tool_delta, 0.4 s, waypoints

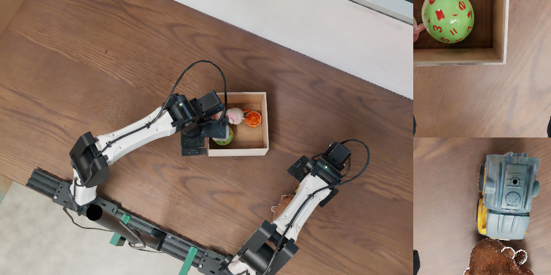R 299 1308 196, 9 99 7, 66 -1 -75, 91. L -25 1268 323, 16 99 -4, 0 -4 -100, 90. Camera 1428, 0 97 25, 100 0 0

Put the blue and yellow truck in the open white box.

R512512500493499508500 L421542454522515500501
